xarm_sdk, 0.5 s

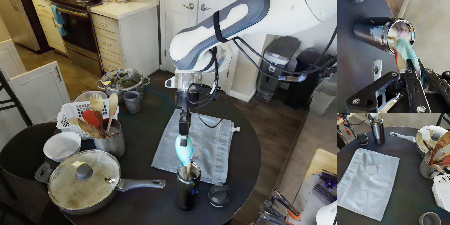R 491 147 294, -32 46 -83, -42 71 56, 9. Camera 212 541 832, 50 -57 -65, -76 -65 -1
arm.set_servo_cartesian([491.1, 146.7, 294.1, 145.7, -1.9, -148.0])
arm.set_gripper_position(87)

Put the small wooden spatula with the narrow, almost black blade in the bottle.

arm.set_servo_cartesian([488.0, 146.7, 293.1, 146.0, -1.3, -148.6])
arm.set_gripper_position(464)
